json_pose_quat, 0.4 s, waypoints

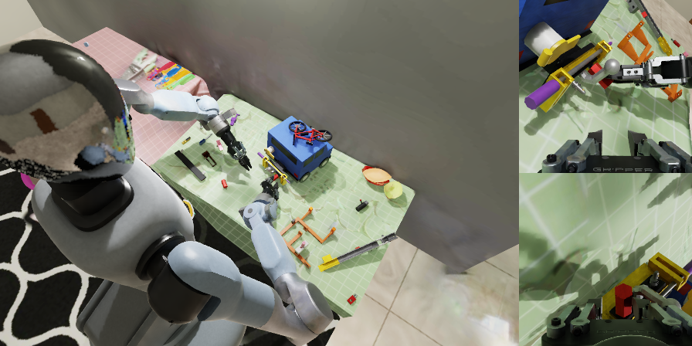R 527 4 41, 77 37 -52, 12 72 68, 31. L 490 114 67, -8 -84 -53, -79 -27 55, 27. Camera -15 -393 1122, 41 36 -84, 67 -75 0
{"right": {"position": [0.527, 0.004, 0.041], "rotation": [0.378, 0.206, 0.848, 0.309], "gripper": 0.031}, "left": {"position": [0.490, 0.114, 0.067], "rotation": [0.449, 0.775, -0.407, 0.182], "gripper": 0.027}}

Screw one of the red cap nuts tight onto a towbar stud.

{"right": {"position": [0.524, 0.010, 0.044], "rotation": [0.385, 0.154, 0.891, 0.185], "gripper": 0.032}, "left": {"position": [0.489, 0.114, 0.068], "rotation": [0.448, 0.776, -0.404, 0.182]}}
